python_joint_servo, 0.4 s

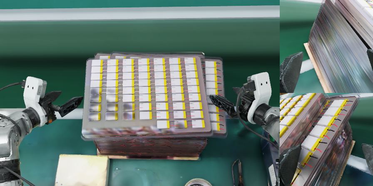R joints -52 -52 -3 20 55 62 32, 414 -185 225, 71 59 -37, 46 -80 -39, 82. L joints -55 64 -9 28 -57 56 -42, 410 222 215, 72 -59 -38, -46 -80 39, 82. Camera 0 1 925, 51 4 -86, 2 -100 -3
right.servo_j([-0.903, -0.899, -0.050, 0.354, 0.965, 1.074, 0.552])
right.gripper.move(0.082)
left.servo_j([-0.968, 1.116, -0.159, 0.489, -0.997, 0.970, -0.728])
left.gripper.move(0.082)

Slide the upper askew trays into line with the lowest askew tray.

right.servo_j([-0.942, -0.884, -0.008, 0.418, 0.921, 1.027, 0.579])
left.servo_j([-0.967, 1.113, -0.153, 0.476, -1.005, 0.978, -0.712])
